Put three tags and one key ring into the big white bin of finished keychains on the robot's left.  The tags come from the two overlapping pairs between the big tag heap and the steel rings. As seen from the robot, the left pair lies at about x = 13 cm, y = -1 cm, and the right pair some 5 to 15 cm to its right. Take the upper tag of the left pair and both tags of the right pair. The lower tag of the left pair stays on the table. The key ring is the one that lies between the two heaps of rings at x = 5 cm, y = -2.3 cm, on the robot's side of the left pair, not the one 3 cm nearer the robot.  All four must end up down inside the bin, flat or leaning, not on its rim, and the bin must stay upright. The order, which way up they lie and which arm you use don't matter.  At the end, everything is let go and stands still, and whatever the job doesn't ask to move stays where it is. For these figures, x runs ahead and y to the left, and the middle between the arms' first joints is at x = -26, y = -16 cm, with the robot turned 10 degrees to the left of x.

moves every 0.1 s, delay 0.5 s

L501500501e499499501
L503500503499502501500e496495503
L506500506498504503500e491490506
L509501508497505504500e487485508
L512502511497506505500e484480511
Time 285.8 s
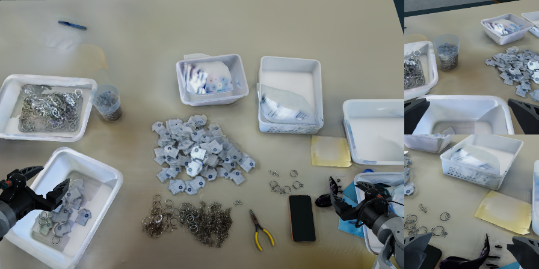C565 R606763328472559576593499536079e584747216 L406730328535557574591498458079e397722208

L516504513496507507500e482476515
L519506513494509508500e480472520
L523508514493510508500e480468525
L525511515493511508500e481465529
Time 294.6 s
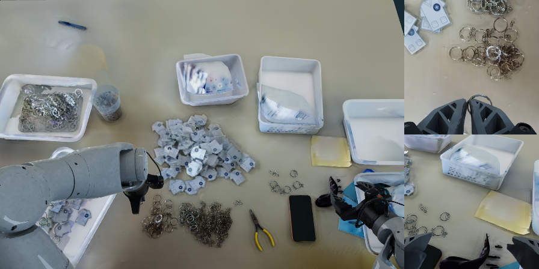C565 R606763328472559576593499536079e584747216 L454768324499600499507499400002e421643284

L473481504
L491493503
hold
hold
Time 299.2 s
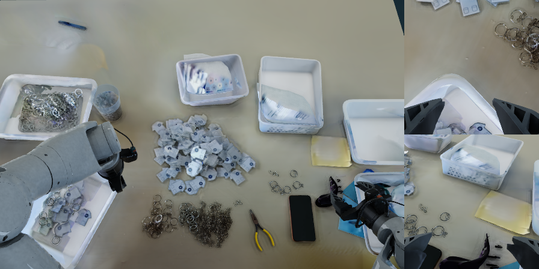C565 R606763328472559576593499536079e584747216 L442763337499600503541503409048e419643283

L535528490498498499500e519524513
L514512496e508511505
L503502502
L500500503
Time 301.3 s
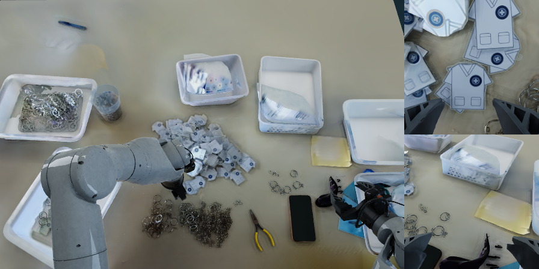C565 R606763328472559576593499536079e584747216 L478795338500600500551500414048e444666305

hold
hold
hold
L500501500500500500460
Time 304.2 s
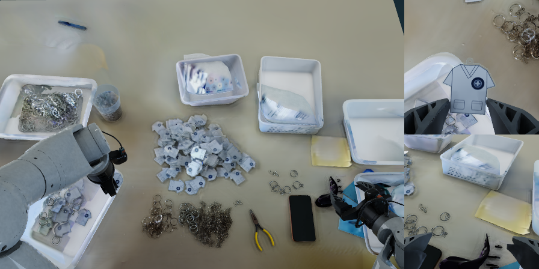C565 R606763328472559576593499536079e584747216 L432755330500600499552499415036e419636275

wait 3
L498506501e499503504
L492521505e495512513
L484541507e490524523
L478558505499499499490e487534528
L474568500e485542529
L469571493e485545525
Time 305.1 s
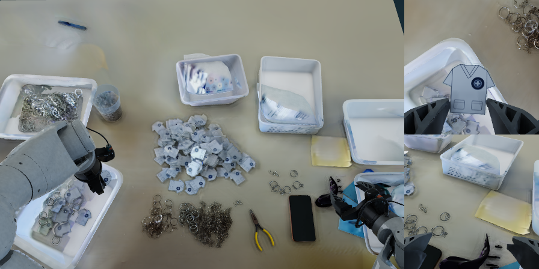C565 R606763328472559576593499536079e584747216 L428752330500600500553500415036e417635272

L470567486499498501490e487542520
L473554484499498502490e490535513
L482534487e493523507
L493514494e497510503
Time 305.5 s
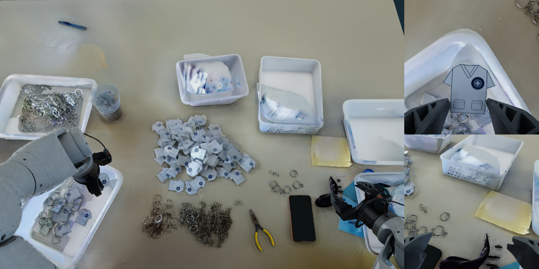C565 R606763328472559576593499536079e584747216 L421769333501600501553500415036e413644280

L498504499
hold
hold
hold
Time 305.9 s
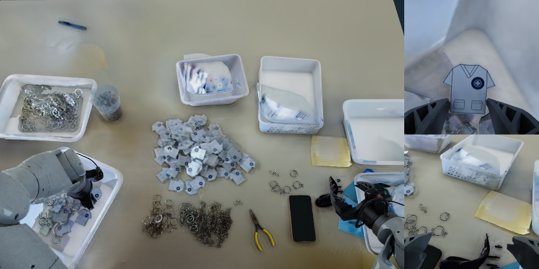C565 R606763328472559576593499536079e584747216 L410793329500600500554500416036e408659287

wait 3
L500498501500499500514
L500497501500499500514
L506479502500499500511
L512461502
L519454504
L521455504
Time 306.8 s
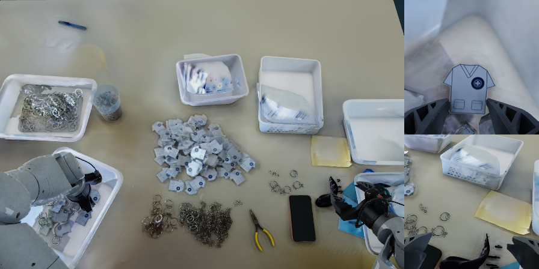C565 R606763328472559576593499536079e584747216 L409795328500600500554500416036e408660287

L523457504
L524457504500499500500
L525457504
L526458505
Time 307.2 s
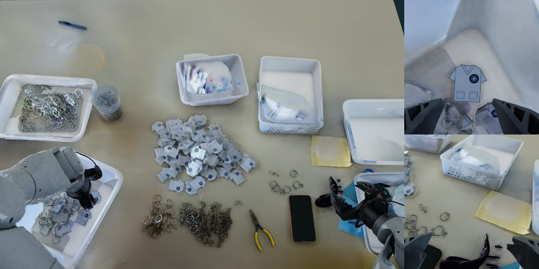C565 R606763328472559576593499536079e584747216 L412785329500600500555500417048e409654284

L516475503
L506492501
L501500497
L501500497
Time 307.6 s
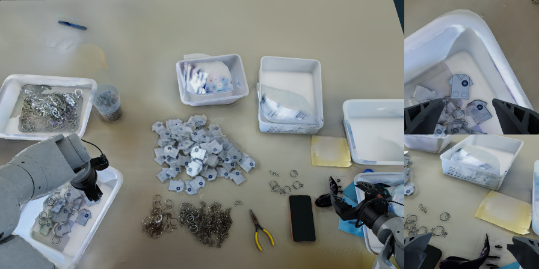C565 R606763328472559576593499536079e584747216 L421768330500600500557500418048e412643279

L500500498
L500499498
hold
L502501503e503500503
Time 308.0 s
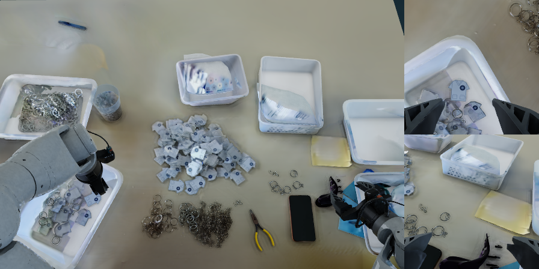C565 R606763328472559576593499536079e584747216 L426759331500600500556501417048e415638276

L508504513501499502500e511502513
L518509527503499504500e523505526
L532516537504499505500e535511537
L549526539503500504500e543519543
L567536534502501502500e549528545
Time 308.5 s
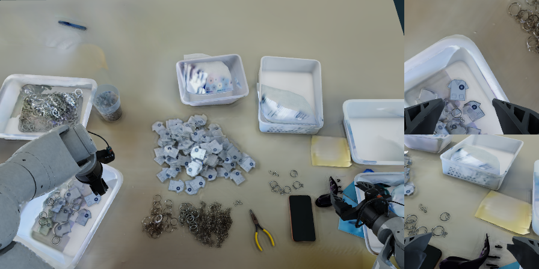C565 R606763328472559576593499536079e584747216 L426759331500600500556500417048e416638277

L582545524e553536542
L592550509499502498500e553541536
L596550493497502496500e549542527
L587544482496501496500e543539519
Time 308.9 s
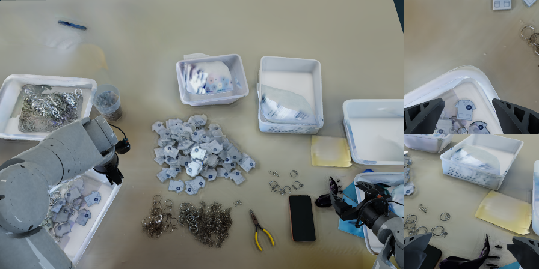C565 R606763328472559576593499536079e584747216 L437764342495600504559506419048e427642286

L570534480496501496500e533532511
L543520485497500497500e520520506
L517508495e507508502
L503502501
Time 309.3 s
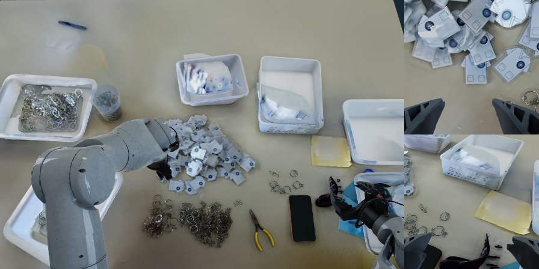C565 R606763328472559576593499536079e584747216 L471782349495600505558506419048e448655301

L500500502
hold
hold
hold
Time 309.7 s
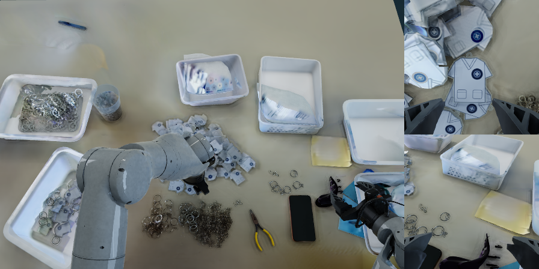C565 R606763328472559576593499536079e584747216 L495793341500600499558499419048e460666305

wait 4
L500502500
L500504500
L499505499
L499504500
L499503500
L500504500
L500505500e507501499
L500505500e508501499
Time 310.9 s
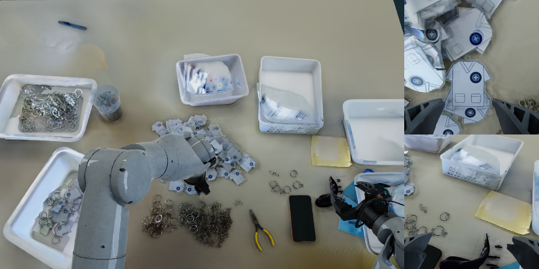C565 R606763328472559576593499536079e584747216 L495794341500600499559499419048e461667306

L499504500
L500504500
L501503499
hold
